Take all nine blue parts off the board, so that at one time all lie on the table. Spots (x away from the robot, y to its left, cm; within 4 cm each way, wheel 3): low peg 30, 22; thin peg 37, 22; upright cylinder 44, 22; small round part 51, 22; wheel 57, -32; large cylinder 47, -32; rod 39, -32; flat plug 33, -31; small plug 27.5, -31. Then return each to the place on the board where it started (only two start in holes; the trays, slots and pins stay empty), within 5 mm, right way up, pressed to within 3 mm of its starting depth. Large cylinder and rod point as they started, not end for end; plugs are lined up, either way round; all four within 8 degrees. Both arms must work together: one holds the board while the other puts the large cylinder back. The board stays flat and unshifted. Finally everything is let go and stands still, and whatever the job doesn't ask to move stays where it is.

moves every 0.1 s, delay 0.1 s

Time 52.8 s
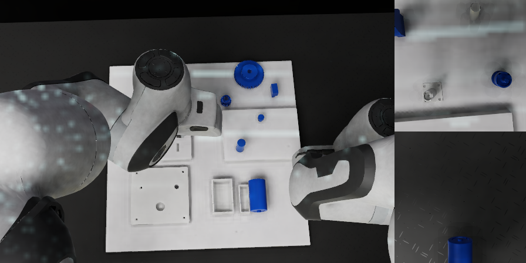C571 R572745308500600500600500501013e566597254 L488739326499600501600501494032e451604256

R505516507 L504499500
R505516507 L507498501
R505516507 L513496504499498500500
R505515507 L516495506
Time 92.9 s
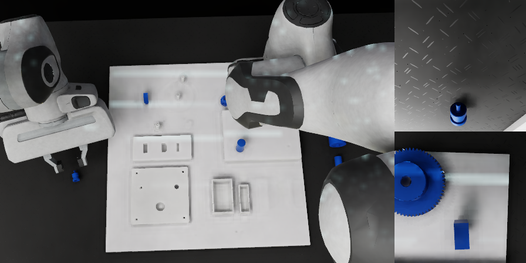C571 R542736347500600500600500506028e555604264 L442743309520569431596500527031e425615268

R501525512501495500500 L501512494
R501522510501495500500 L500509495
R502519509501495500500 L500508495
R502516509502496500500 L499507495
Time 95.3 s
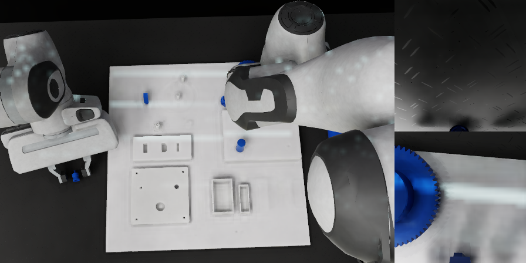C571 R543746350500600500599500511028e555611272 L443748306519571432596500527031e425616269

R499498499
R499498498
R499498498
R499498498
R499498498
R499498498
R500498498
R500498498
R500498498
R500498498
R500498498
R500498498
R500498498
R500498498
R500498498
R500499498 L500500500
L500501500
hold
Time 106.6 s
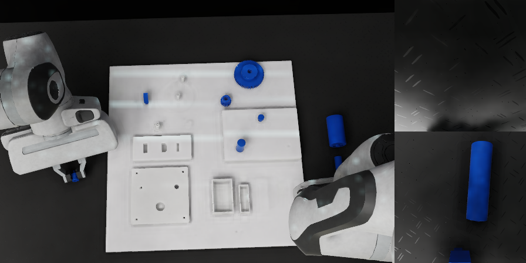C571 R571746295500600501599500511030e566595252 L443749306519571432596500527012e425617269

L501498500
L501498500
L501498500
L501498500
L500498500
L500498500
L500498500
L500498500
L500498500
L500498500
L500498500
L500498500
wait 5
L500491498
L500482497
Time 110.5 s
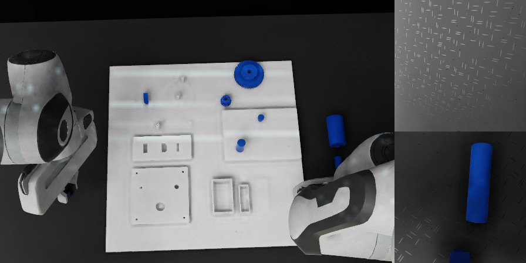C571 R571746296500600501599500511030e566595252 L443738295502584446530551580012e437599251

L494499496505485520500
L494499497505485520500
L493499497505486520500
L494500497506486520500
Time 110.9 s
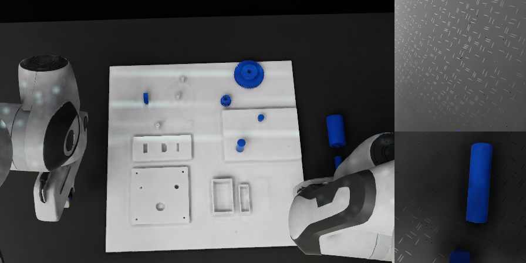C571 R571746296500600501599500511030e566595252 L442737293495584447504553584012e439597249

L494500497506485520500
L494500497506485521500
L494500497505485520500
L494499497505485520500
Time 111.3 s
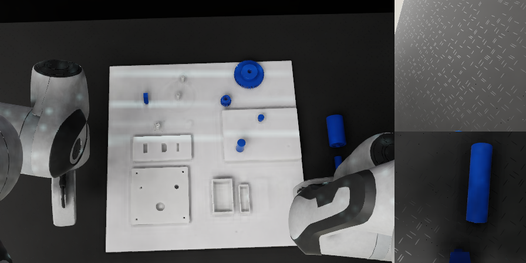C571 R571746296500600501599500511030e566595252 L442737291487584447478549584012e441597248

L494499497504485520500
L493498496504485521500
L493498496503486521500
L493498496503486521500
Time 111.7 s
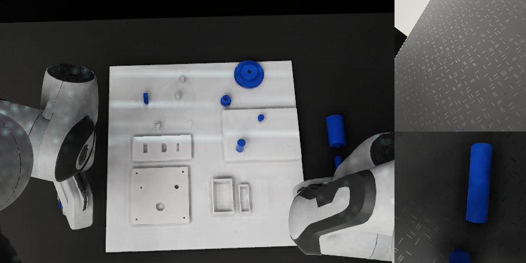C571 R571746296500600501599500511030e566595252 L442737290480582447454540579012e444597248

L494499496503485520500
L494500497503485520500
L493501498503485521500
L493501498503485521500
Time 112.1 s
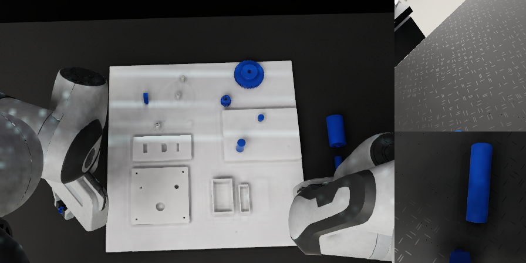C571 R571746296500600501599500511030e566595252 L441736287475579444433528569012e446597247

L493503499502485521500
L493504500502486521500
L493507498502487520500
L493510497501489519500
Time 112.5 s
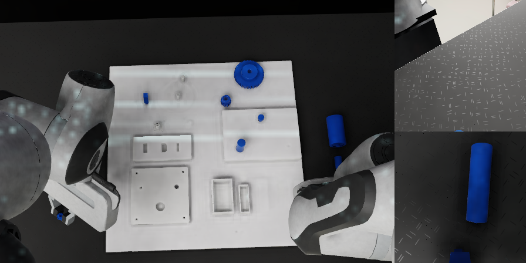C571 R571746296500600501599500511030e566595252 L441735284471575441418512556012e447597247

L493511499500493514500
L493514500499497509500
L493515502499500506500
L493516503499502504500
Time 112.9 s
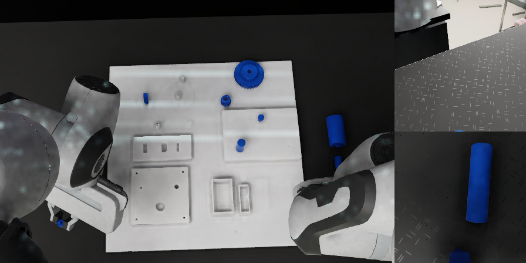C571 R571746296500600501599500511030e566595252 L441736281468572438412502547012e449598248

L494517503499502503500
L494518503500503503500
L495519504500503502500
L495518505501503502500
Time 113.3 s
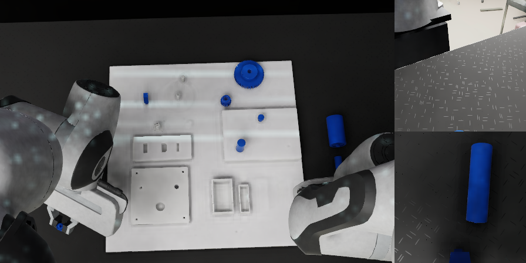C571 R571746296500600501599500511030e566595252 L440737280468571437412501547012e449599249

L495515505501503502500
L496513506501503502500
L496511506501503502500
L496510506501503502500
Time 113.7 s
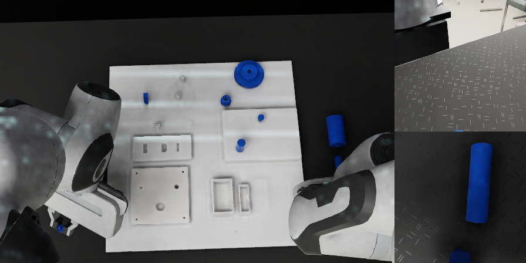C571 R571746296500600501599500511030e566595252 L440739280467570437412501547012e450600251

L496510507501503502500
L496510506
L497508505
L498505504
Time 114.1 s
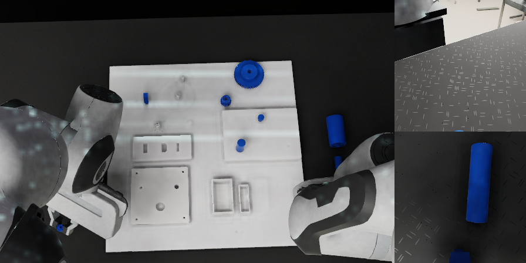C571 R571746296500600501599500511030e566595252 L439741280466571438413500549012e450600252

L499501504
L500499503
L500497502
L500497500
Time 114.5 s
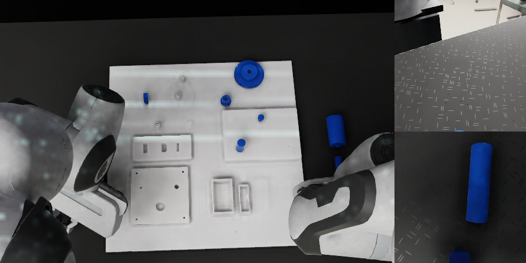C571 R571746296500600501599500511030e566595252 L439742282464570439413499549012e451602253

L500497499
L500497498
L500497498
L500497498
L500497498
L500497498
L500497498
L500498498
L500498499
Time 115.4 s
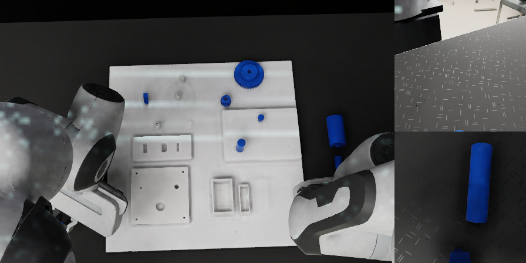C571 R571746296500600501599500511030e566595252 L439742282464570438413499549012e451602253

L501498499
L501498499
L501498499
L501498499
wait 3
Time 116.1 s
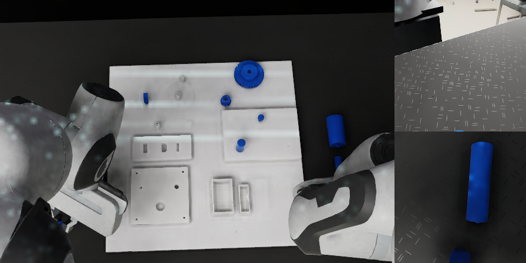C571 R571746296500600500599500511030e566596252 L439742282464570438413499549012e451602253

hold
hold
hold
hold
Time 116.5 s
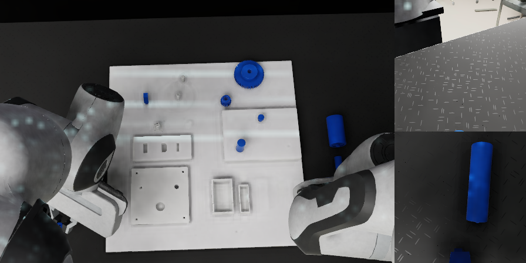C571 R571746296500600500599500511030e566596252 L439741281464570438413499549012e451601253

hold
L501507500
L501511500
L501513500
L500516501
L500519502
L500519502
L500520502
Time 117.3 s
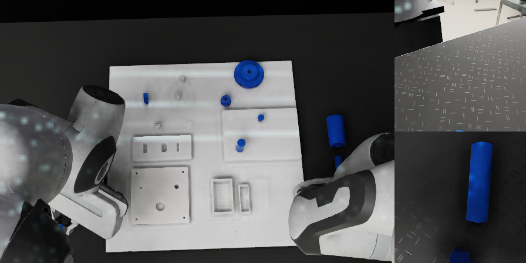C571 R571746296500600500599500511030e566596252 L439742281464570439413499550012e451602253

L500520502
L500520503
L500519503
L500518504
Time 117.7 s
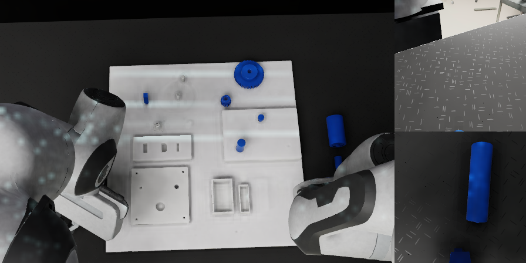C571 R571746296500600500599500511030e566596252 L439744280464570439413500550012e452602254

L500517504
L501516504
L501515505
L501515505
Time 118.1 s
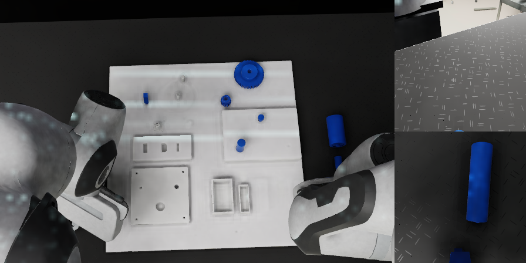C571 R571746296500600500599500511030e566596252 L439745280464570439413500550012e452603255

L501515505
L501514505
L501512504
L501508503
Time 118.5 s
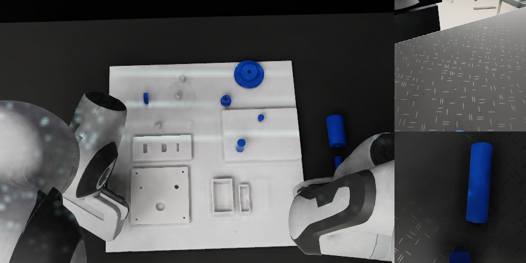C571 R571746296500600501599500511030e566596252 L439748281464570439414499550012e453605256

L501503502
hold
hold
hold
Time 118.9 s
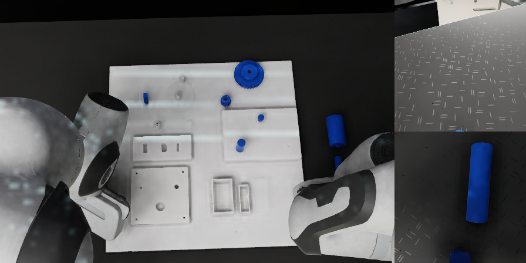C571 R571746296500600501599500511030e566596252 L439749281463570438414499550012e453606258

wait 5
L501499501500498499530
L501499501500498499530
L501499500500498499522
hold
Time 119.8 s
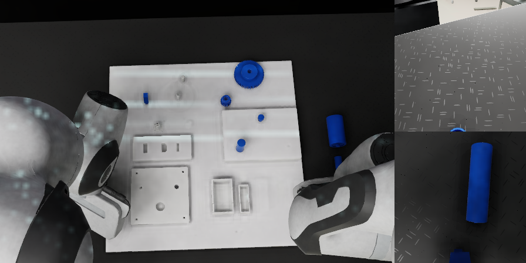C571 R571746296500600501599500511030e566596252 L439749282464570438413499549040e453606258

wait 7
L500490499
L501481499
L509469505500500499500
L518456511500501498500
L523456515499509495500
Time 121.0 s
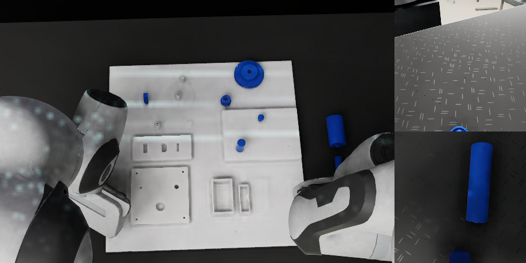C571 R571746296500600501599500511030e566596252 L440748282465570438413499549042e453606257

L526460516498516492500
L526469514497522490500
L523477513496526490500
L520482513496528491500
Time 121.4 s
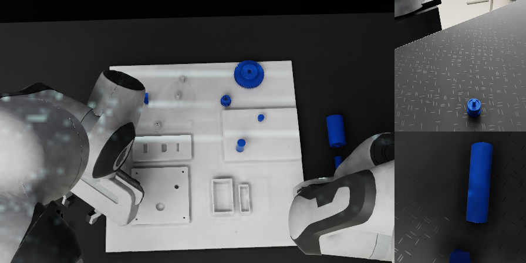C571 R571746296500600501599500511030e566596252 L448740288463573442419506559042e453602253

L518485515496529491500
L518486516497529491500
L518487518497529491500
L519488519498529491500
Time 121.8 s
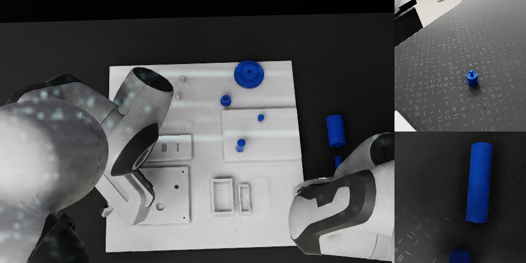C571 R571746296500600501599500511030e566596252 L455739293457575450438516577042e455602252

L519489520498529490500
L519490520498529490500
L519491520498529491500
L519491520498529491500
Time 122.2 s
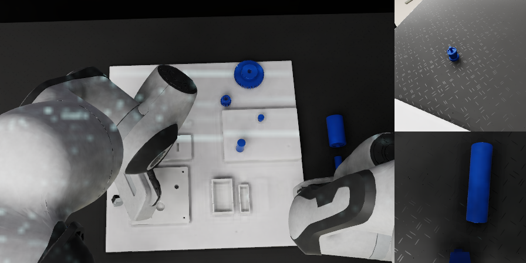C571 R571746296500600501599500511030e566596252 L463738298455579460461523589042e457602252

L520491520498529491500
L520492520497529491500
L520492521498529491500
L520493521498529491500
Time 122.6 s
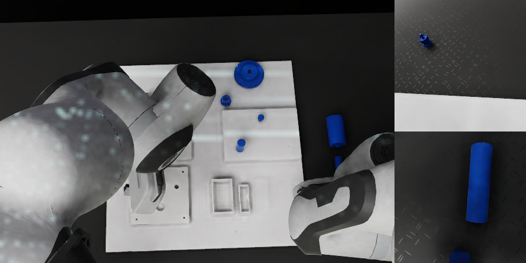C571 R571746296500600501599500511030e566596252 L470738304455584470487528595042e458602251

L520494521498529491500
L520494521498529491500
L520495522498529491500
L520495522498529492500
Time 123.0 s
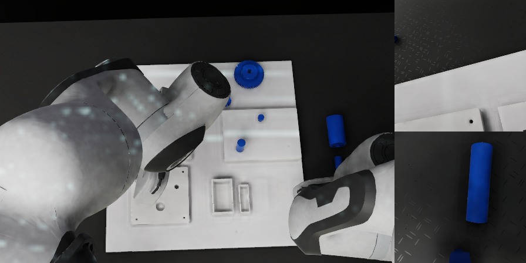C571 R571746296500600501599500511030e566596252 L477737309458588480515529594042e458602251

L520496523498529492500
L519497523498529491500
L519497524498529491500
L519497524498529491500
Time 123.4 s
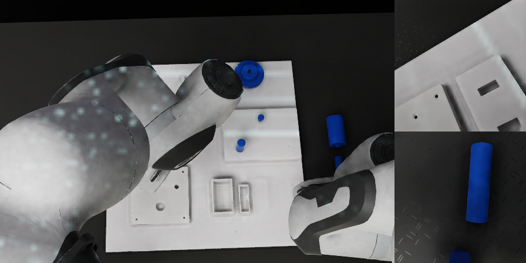C571 R571746296500600501599500511030e566596252 L485737314463592488542528586042e459603252

L519497524498528491500
L520496523498528491500
L520496523498529491500
L520496523498529491500
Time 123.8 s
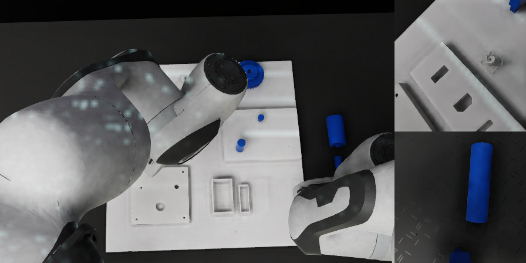C571 R571746296500600501599500511030e566596252 L492737320472596494565524572042e458604254

L521497523498529491500
L521497523498528491500
L522497523498528491500
L523497523498528491500
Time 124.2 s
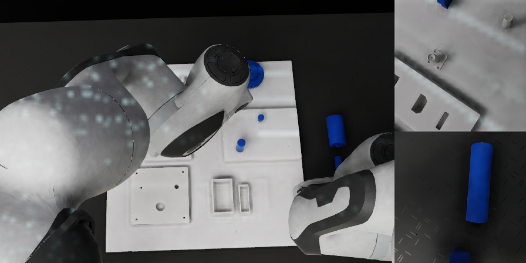C571 R571746296500600501599500511030e566596252 L499736325481598499584517552042e457606257

L523497522498528490500
L523497521498527490500
L521497519498524491500
L516497517498520493500
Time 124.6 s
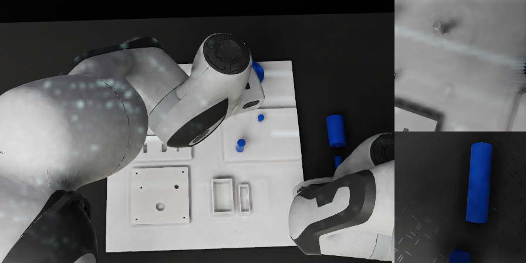C571 R571746296500600501599500511030e566596252 L506736331491600500595509529042e455609260

L514497515499516494500
L512497513499512495500
L510496511500510496500
L509496509500509497500
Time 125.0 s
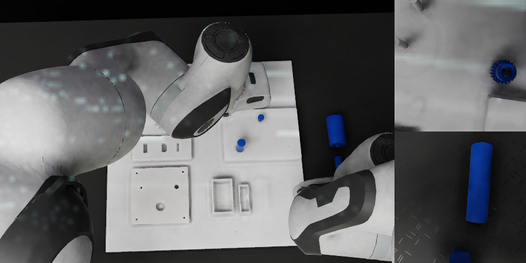C571 R571746296500600501599500511030e566596252 L510737335497600500599503516042e454612263

L509496509500509498500
L508496509500509498500
L507496508500508498500
L504496507499507498500
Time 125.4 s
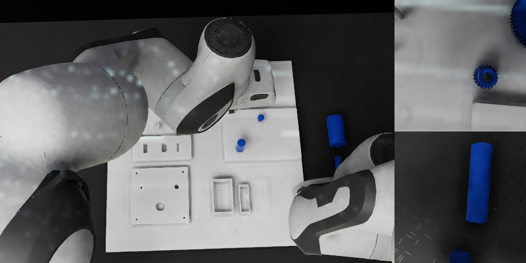C571 R571746296500600501599500511030e566596252 L513737336499600500599501511042e454613265

L502496505499505499500
L500495504500504500500
L499495503500504500500
L499495502500504500500
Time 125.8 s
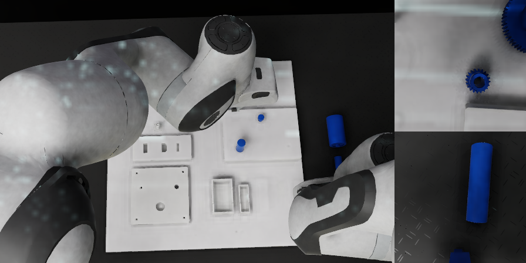C571 R571746296500600501599500511030e566596252 L514737337500600500600500509042e454614266

L499495502500504500500
L498495502500503501500
L498496501
L498497500
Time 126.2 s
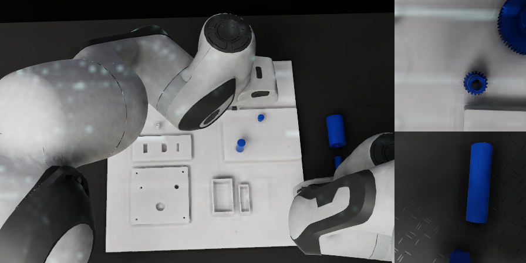C571 R571746296500600501599500511030e566596252 L514736338501600500600499506042e454614266

L498497499
L499498498
L499498498
L499498499
